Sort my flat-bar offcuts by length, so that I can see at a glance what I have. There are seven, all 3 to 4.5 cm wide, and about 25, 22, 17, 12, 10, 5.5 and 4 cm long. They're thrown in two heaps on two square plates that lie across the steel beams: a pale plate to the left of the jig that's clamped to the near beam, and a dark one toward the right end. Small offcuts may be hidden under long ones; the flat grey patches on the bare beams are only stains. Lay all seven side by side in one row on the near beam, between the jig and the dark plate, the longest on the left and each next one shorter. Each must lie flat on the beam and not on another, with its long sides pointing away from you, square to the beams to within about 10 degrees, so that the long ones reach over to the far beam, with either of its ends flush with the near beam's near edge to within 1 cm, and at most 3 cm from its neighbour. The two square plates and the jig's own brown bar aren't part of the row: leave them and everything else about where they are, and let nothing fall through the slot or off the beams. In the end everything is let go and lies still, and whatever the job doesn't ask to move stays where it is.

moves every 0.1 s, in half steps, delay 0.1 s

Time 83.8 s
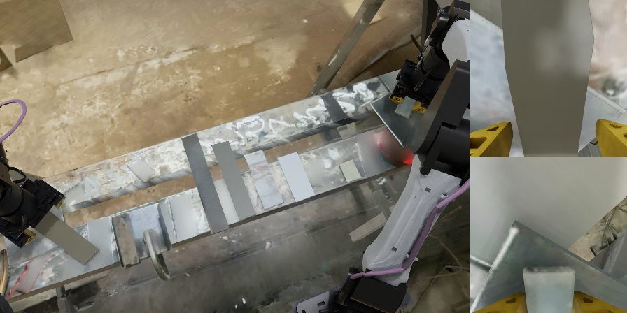C568 R593698363500600501589500454030 L407698298500600502554498584060

L500500500500500500460
L500500500500500500460
L502500501501500498460
L502500501501500498460
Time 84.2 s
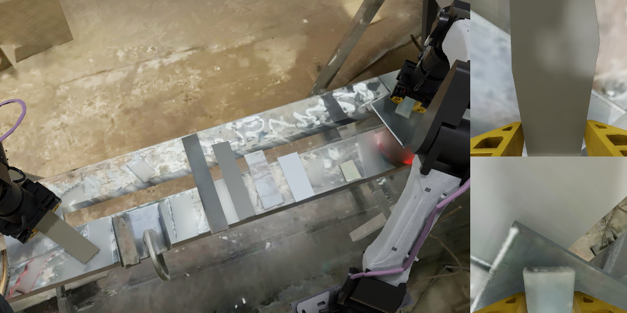C568 R593698363500600501589500454030 L407698298499600502554499584043

L502500501501500498460
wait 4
R500470500 L502470501
R500442500 L500442500
R489422489500490500490 L515420506500508500490
R476414478500482500490 L530410511502516501490
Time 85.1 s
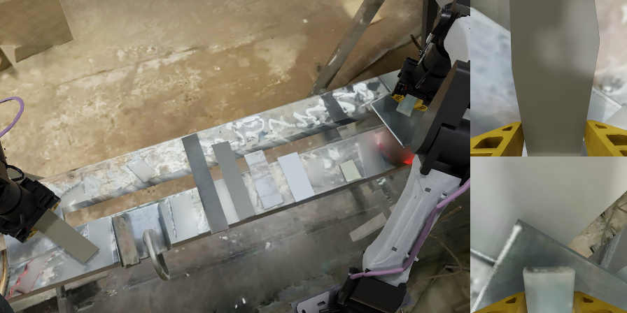C568 R593694364501600502589500454030 L407695299500600501554499584043

R454424453498472499490 L555418514503522503490
R440430443500468500490 L575424517503526503490
R432450432500464500490 L584434521503528503490
R433466434498464499490 L583442525506526502490
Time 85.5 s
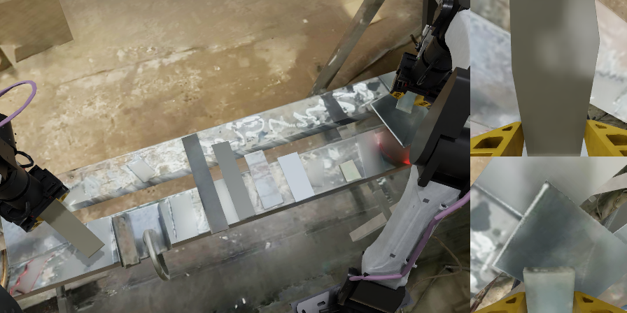C568 R587686359501600501593500464030 L415689302501600499562500579043

R436482438500464500490 L580450526507524503490
R437488445503464499490 L578456525507522503490
R439488445504464500490 L579460528507522503490
R441486448507466498490 L579462529507520503490
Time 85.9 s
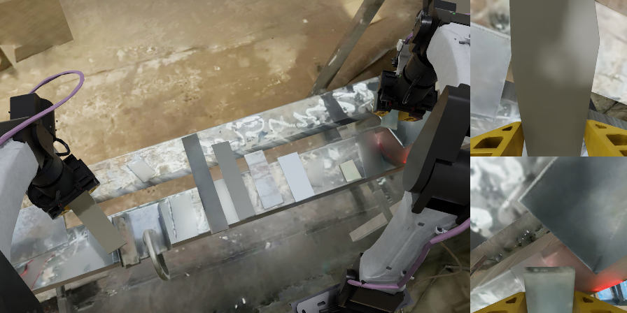C568 R576684348500600499598500480030 L428687306501600499573500568043

R440486450507466498490 L578468531506520502490
R440488450507466498490 L579474529504520501490
R438490449505466498490 L579484528501520503490
R441492448504466500490 L578488525499520502490
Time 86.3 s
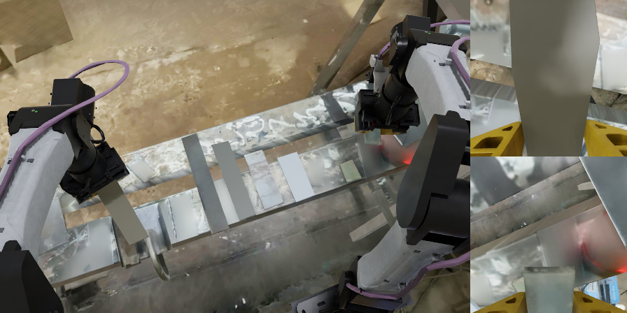C568 R566683339500600500600500496030 L441684312500600502582499558043

R439494445504466500490 L578490525499520502490
R442498444504466500490 L577488527501518503490
R442506444504466500490 L576492526501518503490
R441514446503468499490 L576498524501520503490
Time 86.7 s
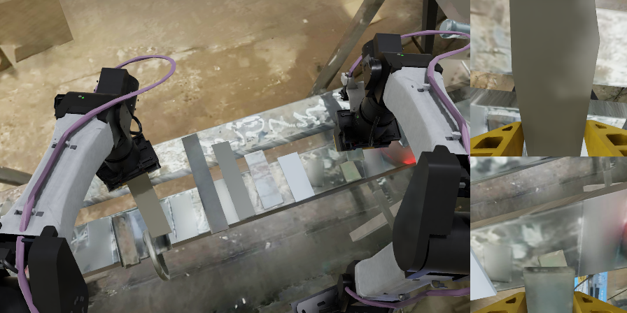C568 R556683330500600500599500513030 L455685317501600501588499547043

R451528454503470499490 L567510521501520503490
R462536464503472499490 L554518516501518503490
R475534476504478500490 L538516512501514503490
R486532491506486500490 L520516514506508502490
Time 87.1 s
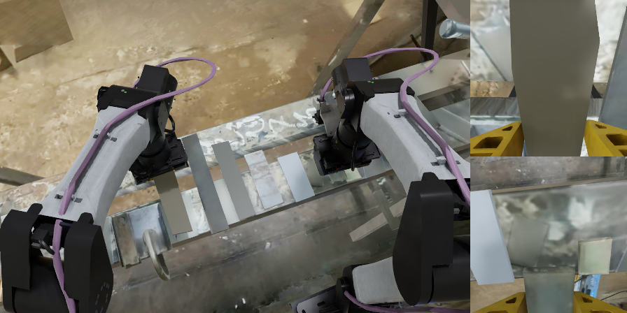C568 R547688321500600498596500527030 L466689319500600499593500537043

R493526502506490500490 L509512516508506501490
R498524506506494500490 L503510514508504501490
R500522504504494500490 L502512507506504502490
R501524498 L501516498
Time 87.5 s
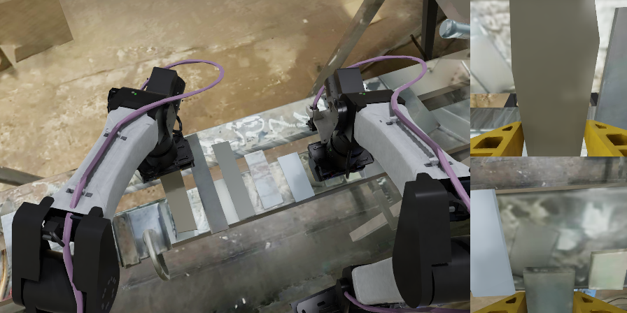C568 R546692322500600502595500530030 L467692322501600501593499536043

R501524496 L500518496
R500526494 L499516497
R500528496 L500516500
R500524494 L500510500
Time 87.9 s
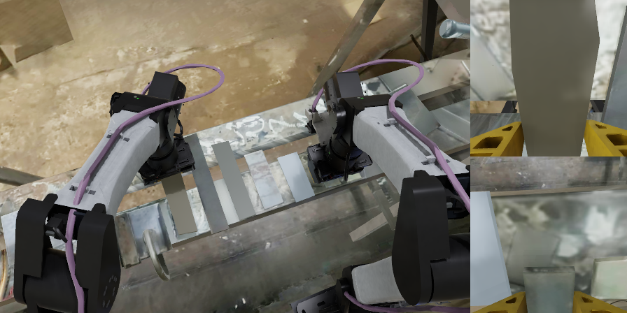C568 R546694321500600502595499531030 L467696321501600500593499536043

R500518494 L500506500
R500512494
R501510492
R502510490 L500498496
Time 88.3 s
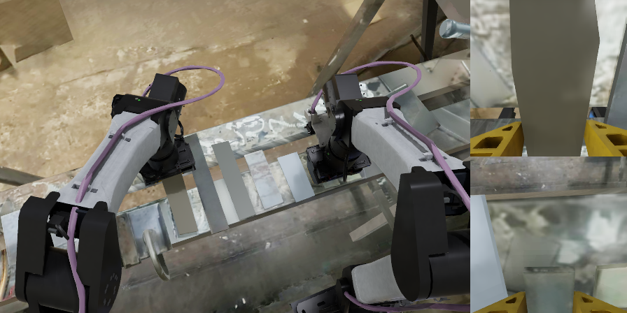C568 R546696322500600502595499531030 L467697322501600501593499536043

R502510490 L500498496
R500508494 L500496496
R500508494 L499494497
R501508492 L499494497
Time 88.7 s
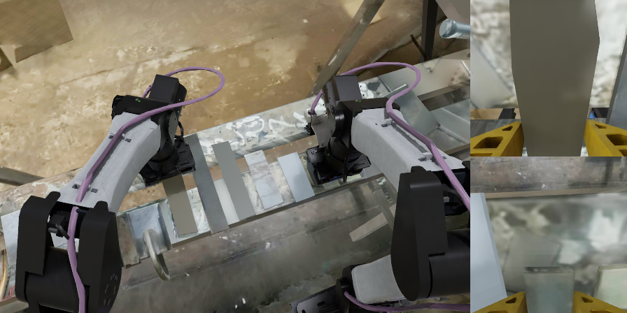C568 R546696322500600502595499532030 L467697321501600500593499536043

R501506492 L501494498
R501506492 L501494498
R501506492 L501494498
R501506492 L501494498
R501506492 L501494498
R500504494 L499494497
R500504496 L498492499
L497492501
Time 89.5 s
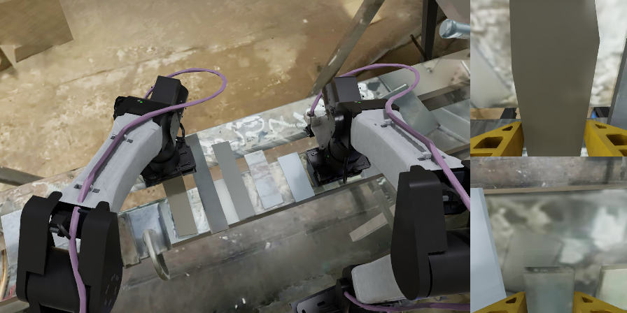C568 R546697321500600501595500532030 L468698321500600500594500535043

L499490504
L499490504
L499490502
L499490502
L499490504
L499490504
L499490502
L499490504
L499490504
R501502503 L499492502
R503502503 L499492502
R501506503 L499496502
R501508503 L499498502
R502510501 L499500502
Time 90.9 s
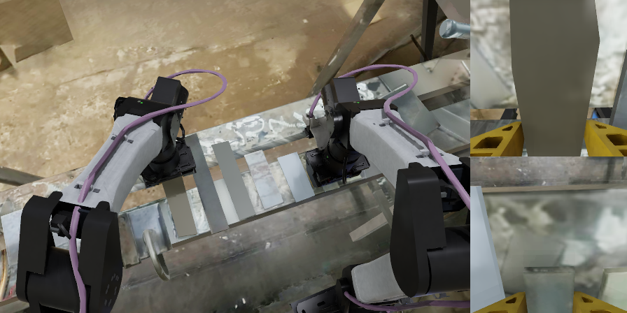C568 R546698321500600501594500533030 L467698321499600500594501534043

R502512501 L499502502
R501512503 L499504502
R502512505 L499506502
R502512505 L499508502
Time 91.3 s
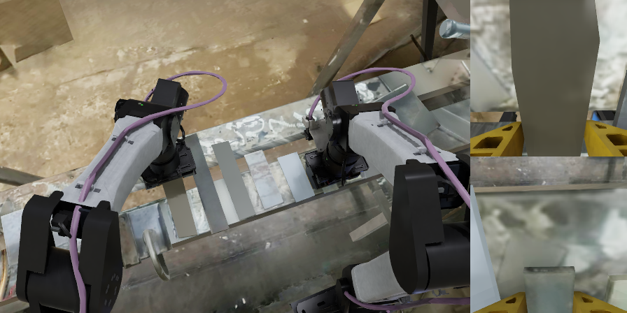C568 R546700320500600500594500533030 L467699321499600500594500534043

R500500500 L500500500500500500490
L500500500
R500498500
R500496500
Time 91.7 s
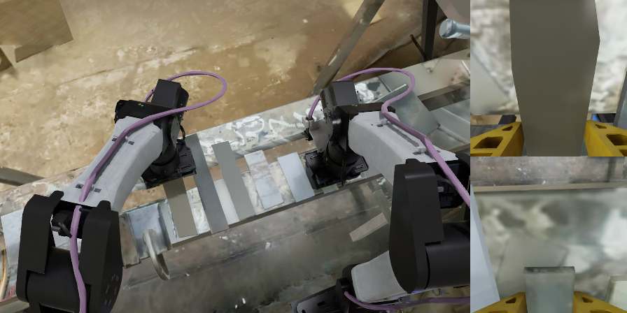C568 R546700320500600500594500533030 L467700321499600501594500534043

R500494500
R501492498
R500490500
R499490502
R499490502502500501514 L500500500500500500514
R499490502502500501511 L500500500500500500511
R499490502502500501510 L500500500500500500510
R501492503
R501492503
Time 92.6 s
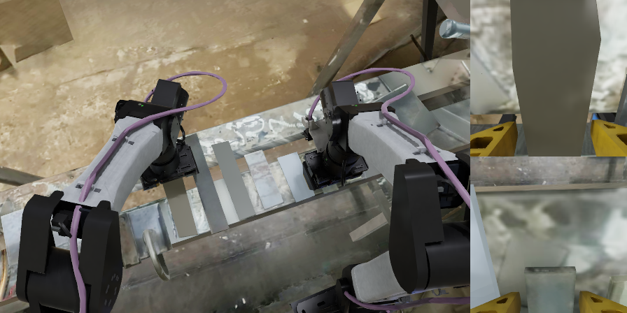C568 R546700320500600500594500533040 L467700321499600501594500534053

R501492503
R501462503 L500470500
R501432503 L500440500
R502414505508500501540 L505420491506500502540
R503412510516502504540 L508410478513500505540
R504422500515502506537 L515414454517500506524
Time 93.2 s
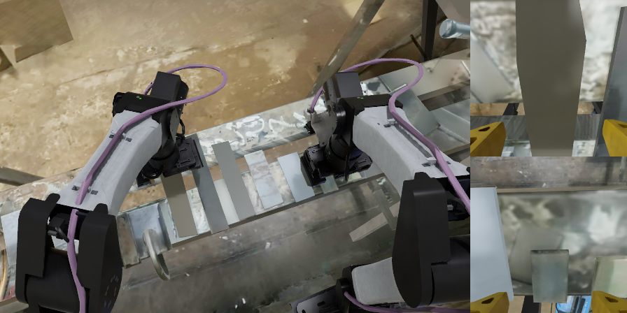C568 R546692321500600503594499534068 L468694321499600502594500534081

R506430496515502506515 L521424439519498507500
R506428502517502506508 L519434439519494507500
R506426507520502510500 L516440446521492508500
R505424508522502510500 L513438454523492507500
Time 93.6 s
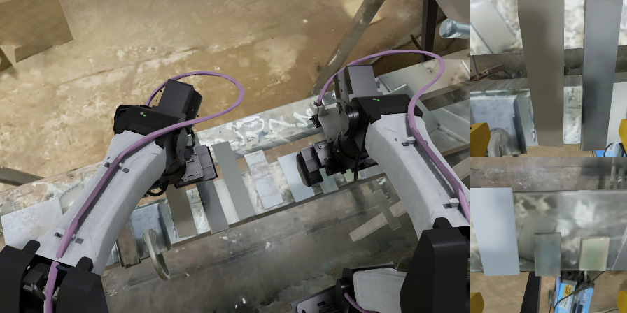C568 R547682321498599511594498534093 L472682312496599510595501530094

R504424508522502510500 L512434456525490507500
R501424509522500510500 L512432457525490507500
R500422511522500510500 L512432456525490507500
R501422509521500512500 L508436450522490508500
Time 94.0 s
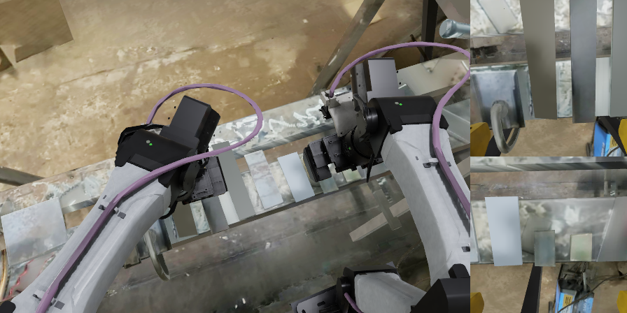C568 R548672321495598521594497533093 L477671305494598521595500530094

R501422509521500512500 L507438447521490508500
R498444506515500510500 L497458463515490506500
R496464505511500506500 L488480481509488505500
R496480505507500505500 L484500492503488503500
